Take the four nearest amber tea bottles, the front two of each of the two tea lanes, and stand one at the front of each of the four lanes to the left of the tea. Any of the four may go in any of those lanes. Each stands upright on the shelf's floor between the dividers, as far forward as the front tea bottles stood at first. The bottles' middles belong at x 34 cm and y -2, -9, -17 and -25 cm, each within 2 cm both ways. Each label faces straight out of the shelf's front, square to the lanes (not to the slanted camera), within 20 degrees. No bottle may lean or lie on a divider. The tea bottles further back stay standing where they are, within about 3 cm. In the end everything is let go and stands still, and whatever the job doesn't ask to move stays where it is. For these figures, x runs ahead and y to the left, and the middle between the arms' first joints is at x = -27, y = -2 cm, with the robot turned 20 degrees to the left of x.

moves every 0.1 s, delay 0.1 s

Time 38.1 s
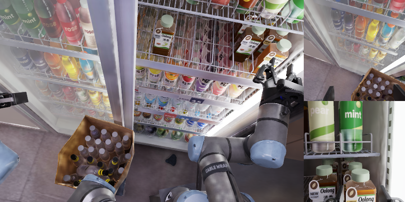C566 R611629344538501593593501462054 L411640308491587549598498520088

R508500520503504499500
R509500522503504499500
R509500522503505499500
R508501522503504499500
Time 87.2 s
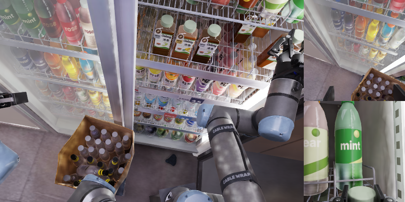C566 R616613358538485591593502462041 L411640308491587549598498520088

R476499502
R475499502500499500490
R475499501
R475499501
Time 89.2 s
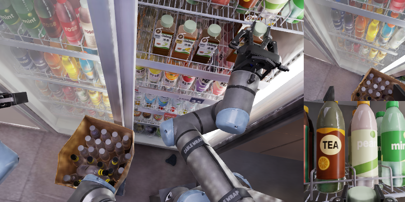C566 R587613363537485592593502463041 L411640308491587549598498520088

R476500502
R480504505
R483508507
R489513509
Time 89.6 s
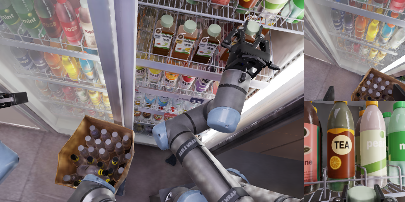C566 R582613363537485592593502463041 L411640308491587549598498520088

R494516510
R497514508
R499515506
R500516504
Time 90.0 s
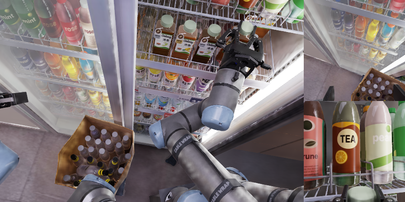C566 R580616366537485592593502463041 L411640308491587549598498520088

R500516503
R501516503499500500490
R501516502
R501515502
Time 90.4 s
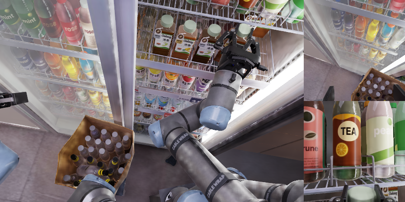C566 R580620367537485592593502463041 L411640308491587549598498520088

R501512502
R500511502498500500490
R500510502497500501490
R500509502497500501490
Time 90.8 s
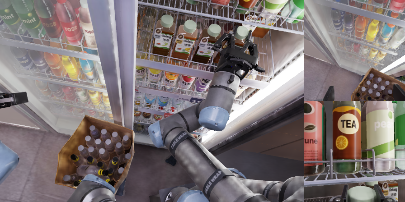C566 R580623367537486592593502463041 L411640308491587549598498520088

R501509503497500501490
R501508502497500500490
R502507502
R501506502497500500490
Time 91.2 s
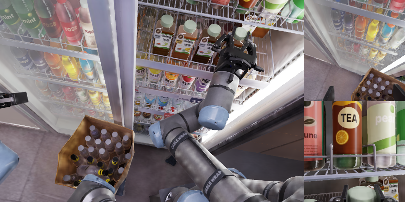C566 R580625368537488592593502463041 L411640308491587549598498520088

R501506502
R500506502
R500505501498500500490
R500505501
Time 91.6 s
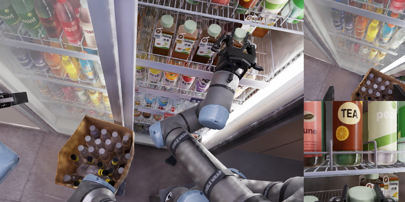C566 R580626369537490592593501463041 L411640308491587549598498520088

R500505501498500500490
R501505501
R501505501498500500490
R501505501
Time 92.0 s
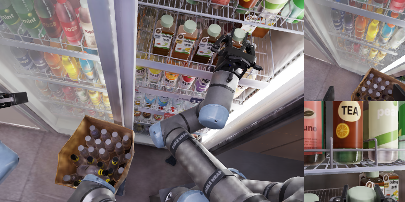C566 R580627369537491592593501463041 L411640308491587549598498520088

R501505501498500501490
R500505501
R500505501
R500504501498500500490
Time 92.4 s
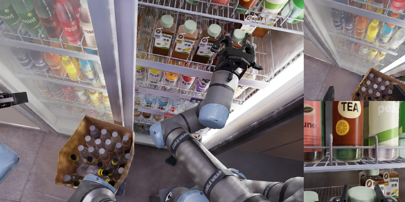C566 R580628369537493593593501463041 L411640308491587549598498520088

R501503500
hold
hold
hold
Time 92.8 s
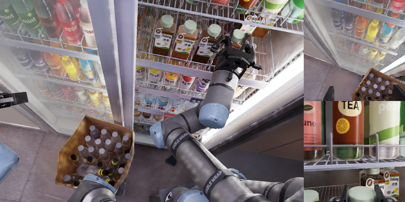C566 R580629370537494593593501463041 L411640308491587549598498520088

hold
R501501499499500500514
R501500499500500500514
R498500494500500500514
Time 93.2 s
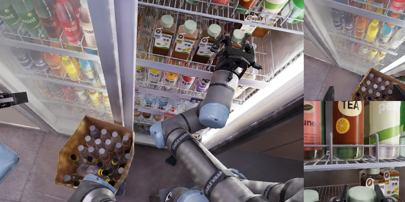C566 R580629370537494593593501463041 L411640308491587549598498520088

R496499488501500499514
R494499483501500499514
R493498479
R493496479502500499500
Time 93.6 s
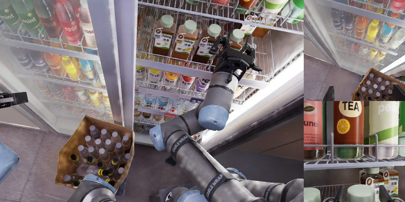C566 R579629368537493593593500463054 L411640308491587549598498520088

R493494479503500499500
R494494483
R495490484503500499500
R495488485503500498500
